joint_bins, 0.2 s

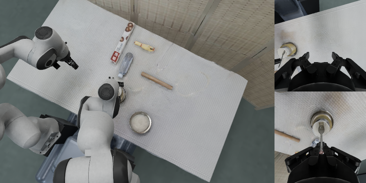R joints 9 -3 23 -157 9 176 127, 417 -7 151, 32 19 -93, -51 86 0, 8. L joints -12 -19 13 -152 6 133 144, 400 256 212, 0 0 -100, 22 98 0, 85. Camera 199 -273 1271, 21 11 -97, 46 -89 0

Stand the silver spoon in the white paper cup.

126 131 128 128 122 131 132 0 128 128 128 128 128 128 128 255
